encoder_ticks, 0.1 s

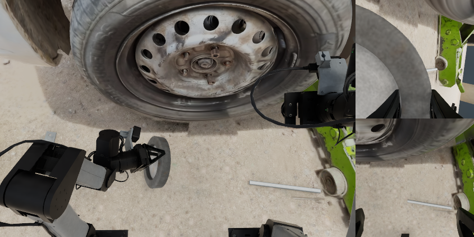R joints -13 76 98 -85 -6 -12, 270 -291 466, 45 0 -89, 1 -100 0, 98. L joints -13 105 19 41 47 -47, 263 60 161, 29 -83 -48, 6 -48 87, 32. Camera 20 -16 981, 41 1 -91, -1 -100 -2
1905,2917,3162,1081,1980,1912,98,1895,3248,2268,2516,2586,1508,32

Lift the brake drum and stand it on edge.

1905,2917,3162,1081,1980,1912,98,2029,3360,2223,2671,2749,1553,0
